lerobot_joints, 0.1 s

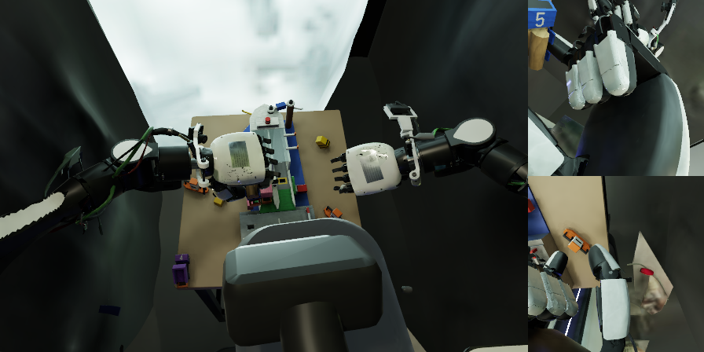R joints -16 -40 60 -106 62 -8, 367 -182 125, -25 0 -97, 5 -100 -1, 27, tips 43 100 66, 46 47 72, 22 75 5, 35 74 -9, 46 75 -28. L joints 14 -46 48 87 -38 -4, 343 48 167, -42 -32 -85, 18 -95 27, 23, tips 39 -98 71, 39 -48 73, 22 -73 14, 35 -74 -2, 50 -73 -16. Camera 22 43 765, 51 -3 -86, -4 -100 1
{"right_j1.pos": -15.8, "right_j2.pos": -39.9, "right_j3.pos": 60.1, "right_j4.pos": -106.3, "right_j5.pos": 61.8, "right_j6.pos": -8.3, "right_grip.pos": 29, "right_thumb_x.pos": 43.4, "right_thumb_y.pos": 99.8, "right_thumb_z.pos": 65.7, "right_index_x.pos": 45.6, "right_index_y.pos": 46.6, "right_index_z.pos": 71.6, "right_middle_x.pos": 21.7, "right_middle_y.pos": 74.5, "right_middle_z.pos": 5.1, "right_ring_x.pos": 34.9, "right_ring_y.pos": 74.4, "right_ring_z.pos": -8.9, "right_little_x.pos": 46.2, "right_little_y.pos": 74.7, "right_little_z.pos": -28.1, "left_j1.pos": 13.7, "left_j2.pos": -46.4, "left_j3.pos": 47.9, "left_j4.pos": 86.5, "left_j5.pos": -37.8, "left_j6.pos": -4.0, "left_grip.pos": 25, "left_thumb_x.pos": 39.4, "left_thumb_y.pos": -97.9, "left_thumb_z.pos": 71.5, "left_index_x.pos": 39.0, "left_index_y.pos": -48.4, "left_index_z.pos": 73.3, "left_middle_x.pos": 21.9, "left_middle_y.pos": -73.2, "left_middle_z.pos": 13.7, "left_ring_x.pos": 35.5, "left_ring_y.pos": -73.9, "left_ring_z.pos": -1.9, "left_little_x.pos": 50.5, "left_little_y.pos": -73.2, "left_little_z.pos": -16.1}

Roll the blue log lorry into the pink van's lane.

{"right_j1.pos": -15.8, "right_j2.pos": -39.9, "right_j3.pos": 60.1, "right_j4.pos": -106.3, "right_j5.pos": 61.8, "right_j6.pos": -8.3, "right_grip.pos": 33, "right_thumb_x.pos": 43.4, "right_thumb_y.pos": 99.6, "right_thumb_z.pos": 65.7, "right_index_x.pos": 45.6, "right_index_y.pos": 47.0, "right_index_z.pos": 71.5, "right_middle_x.pos": 21.7, "right_middle_y.pos": 74.6, "right_middle_z.pos": 5.1, "right_ring_x.pos": 34.9, "right_ring_y.pos": 74.4, "right_ring_z.pos": -8.9, "right_little_x.pos": 46.2, "right_little_y.pos": 74.7, "right_little_z.pos": -28.1, "left_j1.pos": 17.2, "left_j2.pos": -52.2, "left_j3.pos": 46.9, "left_j4.pos": 89.8, "left_j5.pos": -32.5, "left_j6.pos": -5.6, "left_grip.pos": 0, "left_thumb_x.pos": 39.4, "left_thumb_y.pos": -98.0, "left_thumb_z.pos": 71.5, "left_index_x.pos": 39.0, "left_index_y.pos": -48.4, "left_index_z.pos": 73.3, "left_middle_x.pos": 21.9, "left_middle_y.pos": -73.2, "left_middle_z.pos": 13.8, "left_ring_x.pos": 35.5, "left_ring_y.pos": -73.9, "left_ring_z.pos": -1.9, "left_little_x.pos": 50.5, "left_little_y.pos": -73.2, "left_little_z.pos": -16.0}
